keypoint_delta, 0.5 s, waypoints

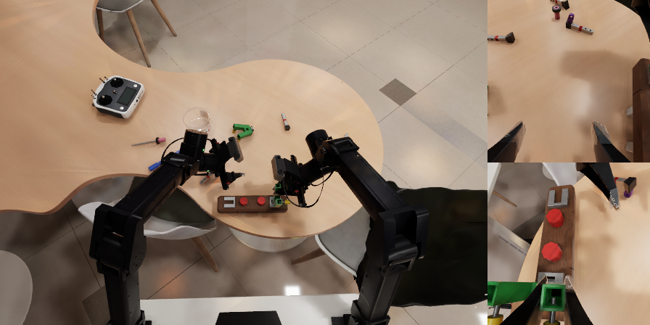R 98 767 320, -71 68 -18, -1 24 97, 16. L -22 785 415, 76 60 25, 26 7 -96, 65. Camera 877, -1 88 48, 100 1 0

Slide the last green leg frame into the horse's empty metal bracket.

R501500500499504515499496486 L478577595529437584471435566
